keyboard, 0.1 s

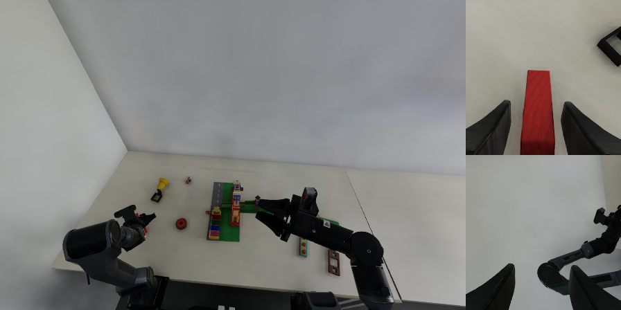R 93 444 230, -91 10 41, 3 99 -17, 44. L -415 842 375, -40 71 58, 83 1 56, 42. Camera 906, 2 72 69, 100 -3 0

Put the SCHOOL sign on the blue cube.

L> a1 f1 w1 x5
